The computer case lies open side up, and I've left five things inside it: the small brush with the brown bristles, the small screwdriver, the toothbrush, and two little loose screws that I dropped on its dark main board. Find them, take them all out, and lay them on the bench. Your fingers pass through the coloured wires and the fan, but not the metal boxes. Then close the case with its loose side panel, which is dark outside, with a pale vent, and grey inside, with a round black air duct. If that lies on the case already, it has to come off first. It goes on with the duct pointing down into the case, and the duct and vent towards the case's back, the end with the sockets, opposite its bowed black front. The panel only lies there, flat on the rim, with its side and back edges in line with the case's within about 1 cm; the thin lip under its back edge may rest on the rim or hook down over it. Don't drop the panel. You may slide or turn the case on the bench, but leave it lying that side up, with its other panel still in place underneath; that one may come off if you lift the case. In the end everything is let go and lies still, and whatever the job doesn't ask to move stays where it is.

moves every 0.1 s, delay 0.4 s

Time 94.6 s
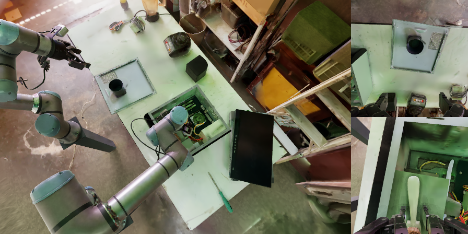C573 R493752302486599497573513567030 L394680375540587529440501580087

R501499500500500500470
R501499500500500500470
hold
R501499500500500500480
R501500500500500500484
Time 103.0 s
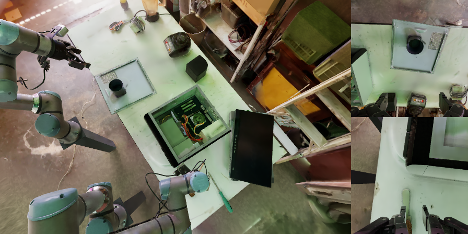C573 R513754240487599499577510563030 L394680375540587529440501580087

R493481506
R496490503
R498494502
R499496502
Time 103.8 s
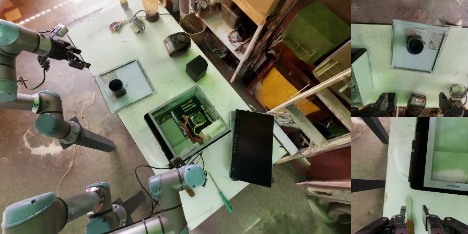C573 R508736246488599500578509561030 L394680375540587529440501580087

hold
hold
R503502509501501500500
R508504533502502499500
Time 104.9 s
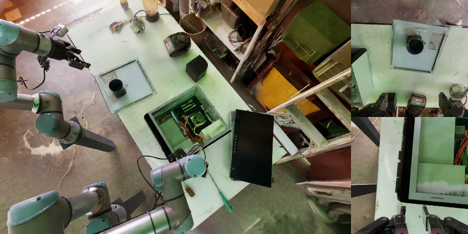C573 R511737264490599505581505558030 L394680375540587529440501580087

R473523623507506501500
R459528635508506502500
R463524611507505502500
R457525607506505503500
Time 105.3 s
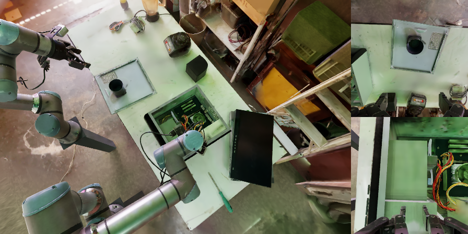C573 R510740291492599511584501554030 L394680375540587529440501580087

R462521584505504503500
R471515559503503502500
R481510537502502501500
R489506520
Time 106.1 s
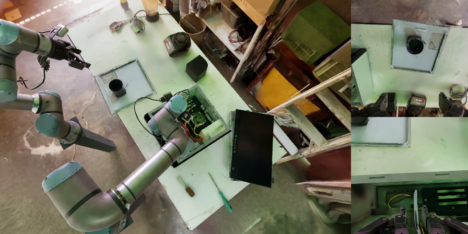C573 R495749333490598520588499548030 L394680375540587529440501580087

hold
hold
hold
hold
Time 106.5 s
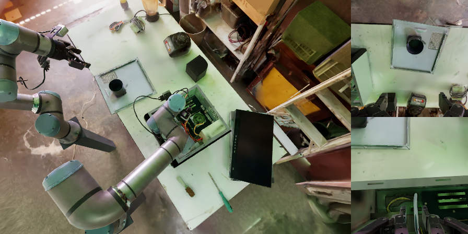C573 R494750334490597520588499548030 L394680375540587529440501580087

hold
R503521505499498502500
R507563514497494505500
R508585517496493507500
R507576515497494506500
R504555510498496504500
R502532506499497502500
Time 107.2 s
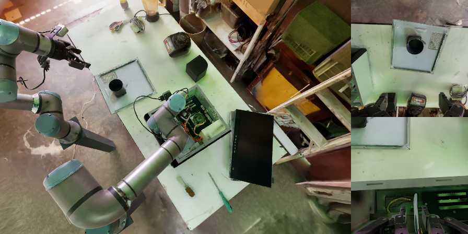C573 R495753335489598519587500549030 L394680375540587529440501580087

R501516503
R500507502
R500503501
hold
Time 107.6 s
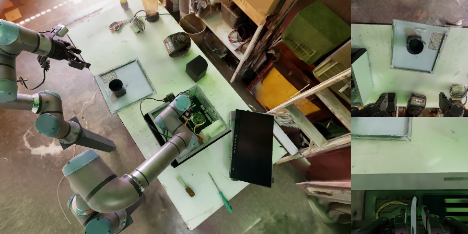C573 R496770338484597516585505553030 L394680375540587529440501580087

hold
hold
hold
R499509501
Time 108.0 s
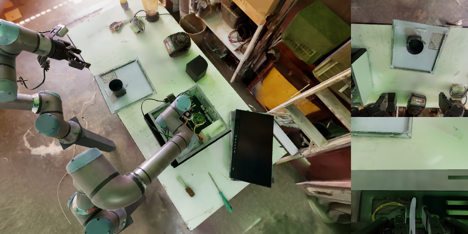C573 R497772339483597516584506554030 L394680375540587529440501580087

R497528504
R495538505
R495535504
R496525502
R497515501
R498508500
R499505499
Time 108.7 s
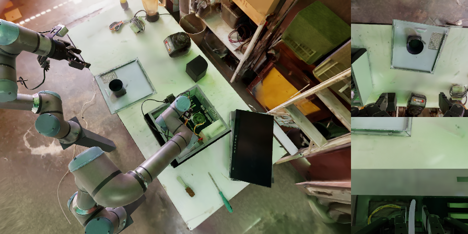C573 R496778340484597516584505554030 L394680375540587529440501580087

R499503499
R499502499
hold
hold
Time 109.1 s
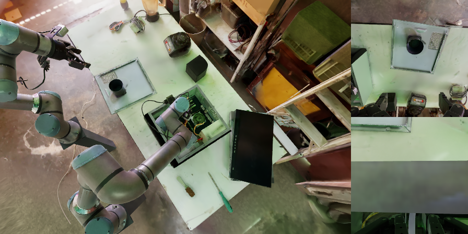C573 R495781340484597516584505554030 L394680375540587529440501580087

hold
hold
hold
R501499500500500500470
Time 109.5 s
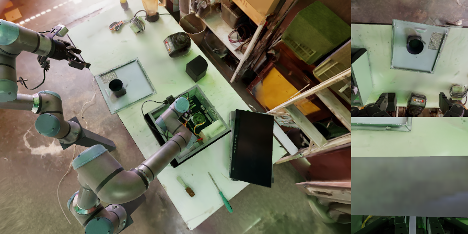C573 R495781340483597516584506554030 L394680375540587529440501580087

R501499500500500500470
R501499500500500500470
hold
R501499500500500500480
R501499501500500500489
R501499500500500500489
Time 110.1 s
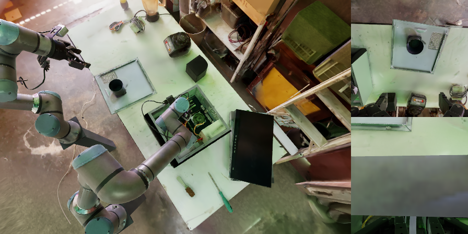C573 R495782340483597516584506554020 L394680375540587529440501580087

R500500500500500500489
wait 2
R503492500
R510469498499501500490
R518437495498501499490
R525404490497502499490
R526382484496502498490
R522379480496502498490
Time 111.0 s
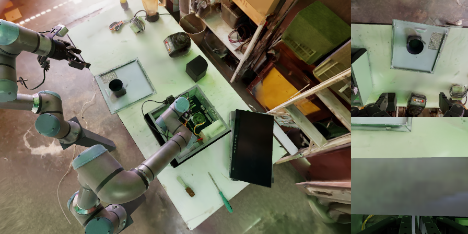C573 R496781340483597515584506554011 L394680375540587529440501580087

R516396480497502498490
R509427485
R505455490
R502475494
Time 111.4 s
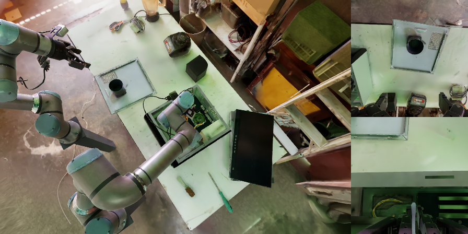C573 R502758338484598513585507552011 L394680375540587529440501580087

R501487497
R500493499
R500496499
hold
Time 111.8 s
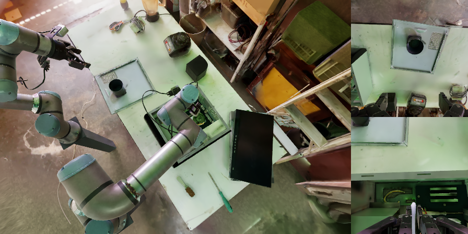C573 R504742334485598512586507551011 L394680375540587529440501580087

hold
hold
R500502501
R500502501
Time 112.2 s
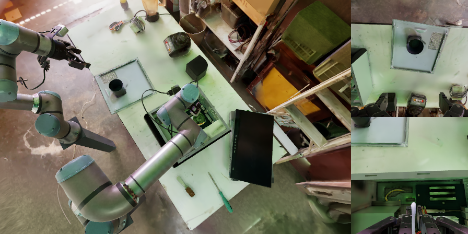C573 R504739334486598512586507551011 L394680375540587529440501580087

R500502501
R500502501
R499503500
R499503500
R499502500
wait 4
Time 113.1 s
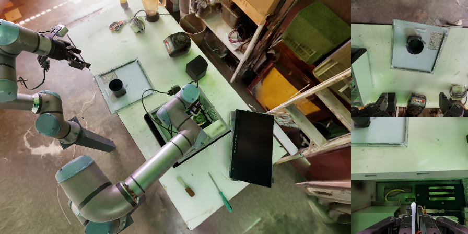C573 R504740334486598512586506551011 L394680375540587529440501580087

R507498489
R524495461
R545491420500499501490
R561486376501499501490
R552488391
R551488366502499501490
R535491399
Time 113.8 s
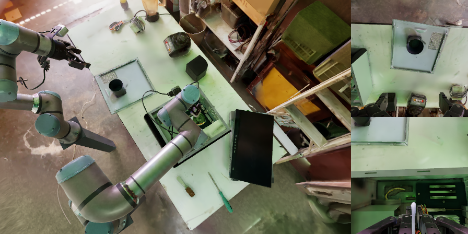C573 R507740329485598511586507551011 L394680375540587529440501580087

R531492379503499501490
R524494369504499501490
R516495394503499501490
R510496397503499500490
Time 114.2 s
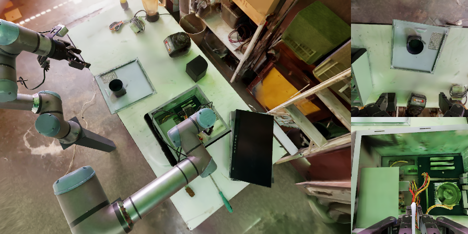C573 R521737300484598512585507552011 L394680375540587529440501580087

R504498420
R501498443
R500498464
R500498480
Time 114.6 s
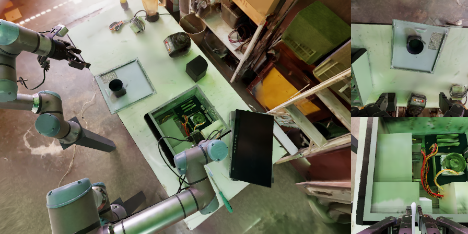C573 R526736273483597514585507553011 L394680375540587529440501580087

R500498490
R500499495
R500499497
R500499498
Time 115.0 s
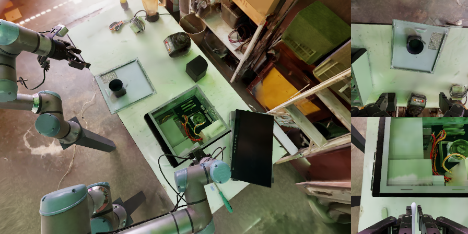C573 R527736260483597516584506553011 L394680375540587529440501580087

hold
hold
hold
hold
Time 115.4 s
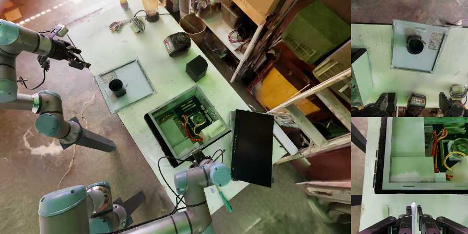C573 R527736258483597516584506553011 L394680375540587529440501580087

hold
R502508499
R504528493
R505556484
R504587474500499501490
R498610466
R490622460
R489596468
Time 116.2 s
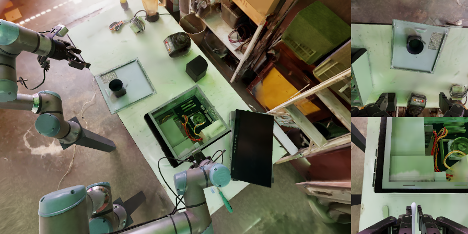C573 R527739257484597516584506553011 L394680375540587529440501580087

R482591468
R479578471500499500490
R480564476
R484545483
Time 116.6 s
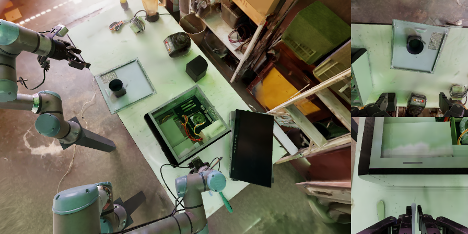C573 R527765249483597516584506554011 L394680375540587529440501580087

R489528489
R494515494
R496508497
R498504499
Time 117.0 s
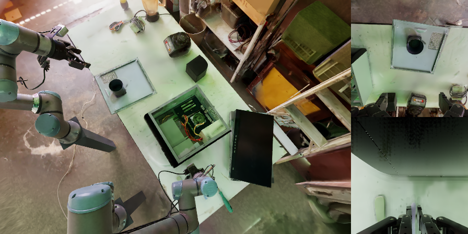C573 R523782243483597515584506554011 L394680375540587529440501580087

hold
hold
R501498501
R502497501
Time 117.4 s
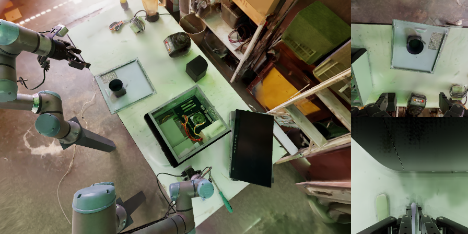C573 R521786241483597515584506555011 L394680375540587529440501580087

R502497501
R502498501
R501498501
hold
hold
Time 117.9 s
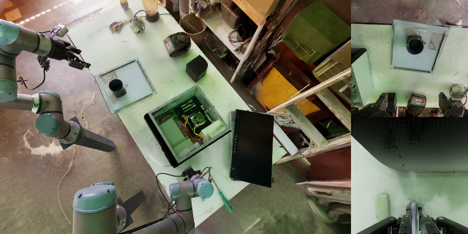C573 R521786241483597515584506555011 L394680375540587529440501580087

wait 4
R500501500501500500517
R500501500501500500517
R499501500501500500517
R500501499500500500517
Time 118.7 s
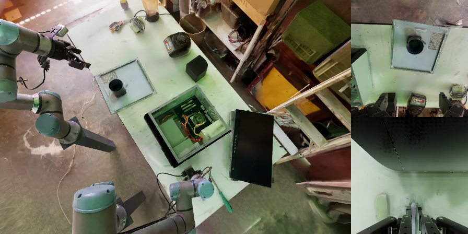C573 R521786242483597515584506555011 L394680375540587529440501580087

R500500499500500500514
hold
hold
R501494502
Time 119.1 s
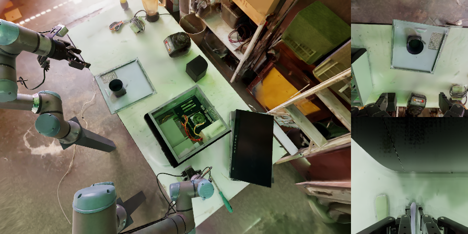C573 R521786242483597516584505555029 L394680375540587529440501580087

R505478508
R508454516500499500500
R510427525
R508403532500498500500
R502386536500497500500
R494381536
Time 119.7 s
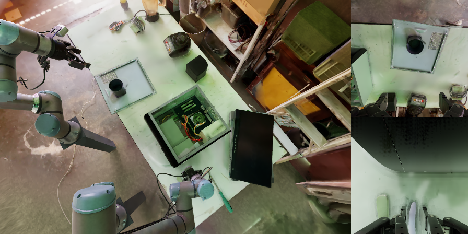C573 R522783242483597516584506555028 L394680375540587529440501580087

R488388532
R486410525
R489438517
R492463511
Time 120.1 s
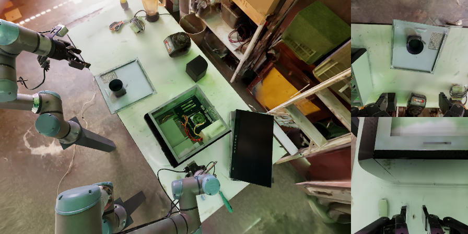C573 R524760250483597516582506556028 L394680375540587529440501580087

R495480506
R498490504
R499495502
R500497502
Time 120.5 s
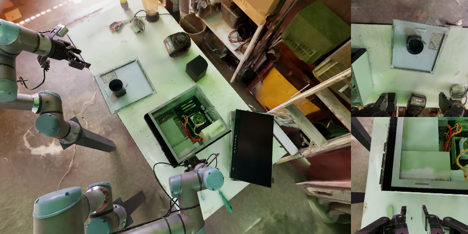C573 R521740255482597515582506557028 L394680375540587529440501580087

R500498501
hold
hold
hold
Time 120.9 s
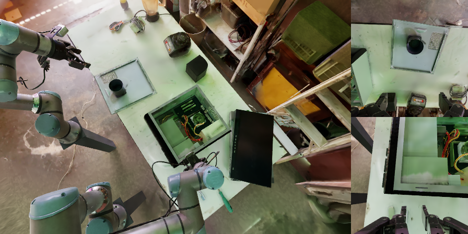C573 R520738256482597515582506557028 L394680375540587529440501580087

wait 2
R501500508500497500500
R504498528500492500500
R507497559501485501500
R505498593502478502500
R500500624502472502500
R497501604502476502500
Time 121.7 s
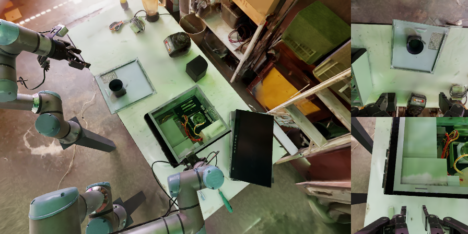C573 R520737257483597515581505558028 L394680375540587529440501580087

R487505616502474502500
R478509618502474503500
R471511617502474503500
R471511599502478503500
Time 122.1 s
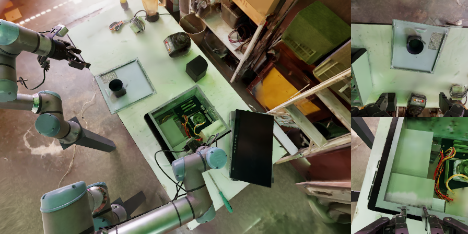C573 R522736279479597513569505572028 L394680375540587529440501580087

R477509569501485502500
R485507542501491501500
R492505522500495501500
R496503510
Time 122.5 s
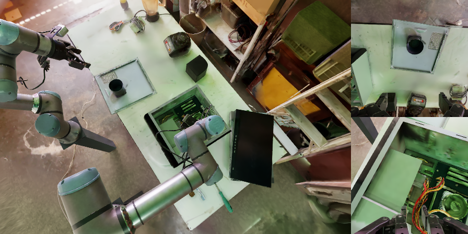C573 R517738307475596510552505585028 L394680375540587529440501580087

R498503504
R499502502
R500502501
hold
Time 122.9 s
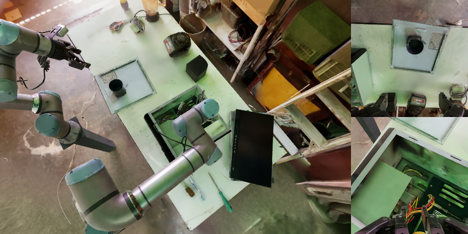C573 R513739316473596509546505589028 L394680375540587529440501580087

hold
hold
hold
hold
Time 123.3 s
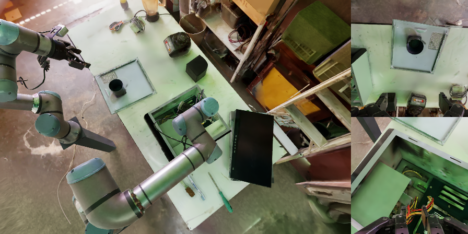C573 R513739317472596508545505589028 L394680375540587529440501580087

R499519514501497499500
R492563547503489498500
R481607578505481497500
R481599572504482497500
R477597568504483497500
R482567546503488498500
R488543529502492499500
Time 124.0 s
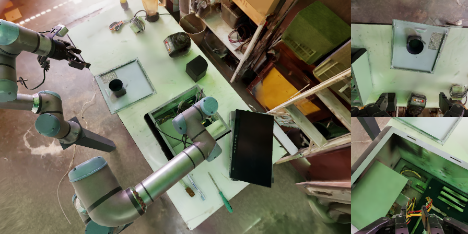C573 R512748323473596508541504591028 L394680375540587529440501580087

R493524516501496499500
R496511508
R498505505
R499502503
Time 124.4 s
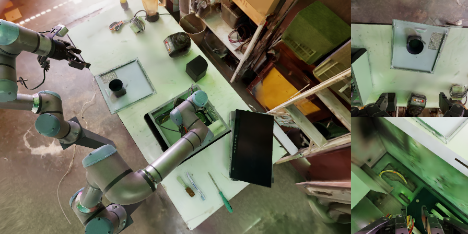C573 R508769338474596507528500596028 L394680375540587529440501580087

hold
hold
hold
hold
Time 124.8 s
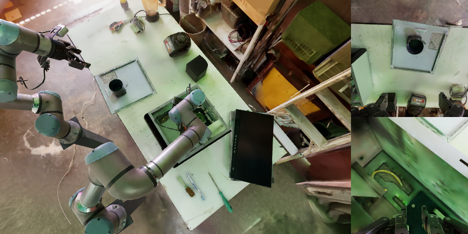C573 R507772340474596507527500596028 L394680375540587529440501580087

hold
R498509500
R493528501
R491538502
R490535501
R493526501
R495515500
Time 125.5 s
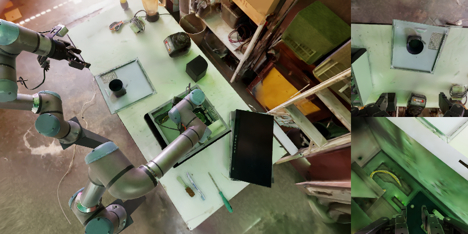C573 R507773341475596508527500596028 L394680375540587529440501580087

R497509500
R498505499
R498503499
R499502499
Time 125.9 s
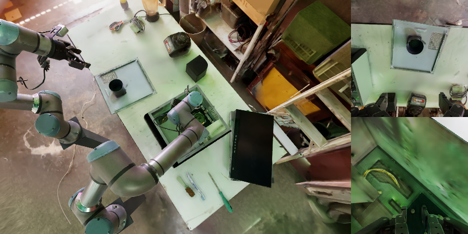C573 R505780341475596507527500596028 L394680375540587529440501580087

hold
hold
hold
hold
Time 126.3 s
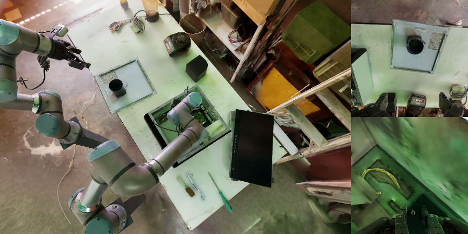C573 R504782341474596507527500596028 L394680375540587529440501580087

hold
R500499500500500500472
R500499500500500500472
R500499500500500500472
hold
R500499500500500500482
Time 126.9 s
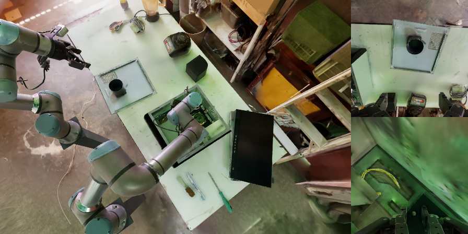C573 R504782341474596507527500596028 L394680375540587529440501580087

hold
hold
hold
hold
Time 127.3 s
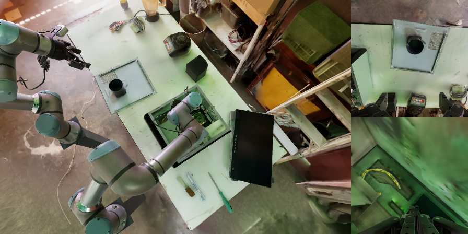C573 R504782341474596507527500596001 L394680375540587529440501580087

hold
R509487493
R529455471
R553412438500499499499
R549418442
R558388414
R542414432
R542394411499499500499
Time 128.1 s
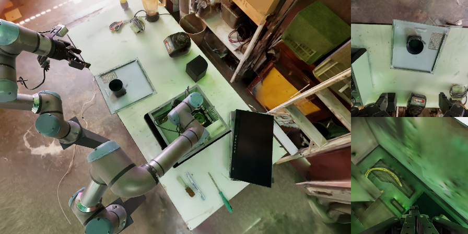C573 R508776337474596507527500596001 L394680375540587529440501580087

R529419431
R525411420
R518423429
R512442446
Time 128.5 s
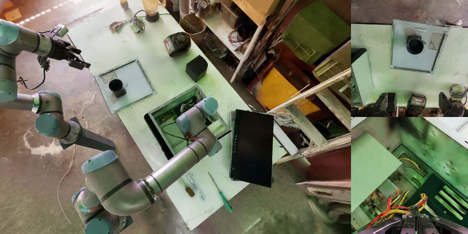C573 R521752319475596507526500597001 L394680375540587529440501580087

R507462464
R504479480
R502490490
R501496495
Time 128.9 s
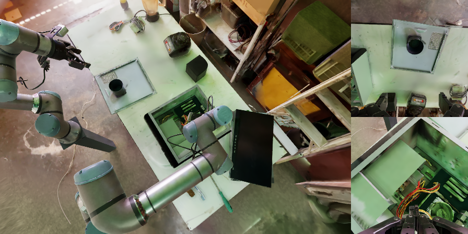C573 R527732302474596506525500597001 L394680375540587529440501580087

R500499497
R500500499
hold
R499502501
